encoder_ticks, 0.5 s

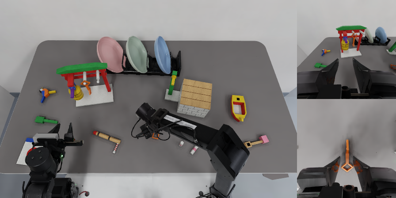R joints 46 108 71 -41 2 16, 270 -35 21, 17 9 -98, 51 -86 1, 37. L joints 0 12 22 -28 1 -1, 228 301 190, 94 1 -34, 1 -100 0, 39. Camera -3 -9 880, 45 -1 -89, 0 -100 1
2572,3275,2856,1584,2067,2229,37,2043,2190,2303,1732,2054,2036,39

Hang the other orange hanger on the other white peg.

2569,3281,2843,1610,2065,2223,0,2043,2190,2303,1732,2054,2036,40
